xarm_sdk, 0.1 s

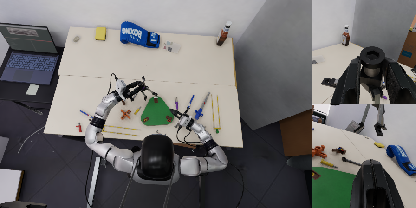R 281 -64 161, 50 86 6, 77 -48 43, 0. L 364 102 282, 55 -83 7, -83 -53 18, 24. Camera -13 14 1079, 33 1 -94, 6 -100 1
right.set_servo_cartesian([281.3, -64.1, 161.5, 81.5, -64.4, 157.5])
right.set_gripper_position(0)
left.set_servo_cartesian([364.2, 102.5, 282.5, 69.0, -78.9, 54.0])
left.set_gripper_position(253)

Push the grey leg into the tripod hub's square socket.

right.set_servo_cartesian([278.2, -60.3, 156.8, 83.7, -66.2, 149.2])
left.set_servo_cartesian([344.5, 77.2, 268.2, 77.3, -75.0, 52.5])
left.set_gripper_position(0)
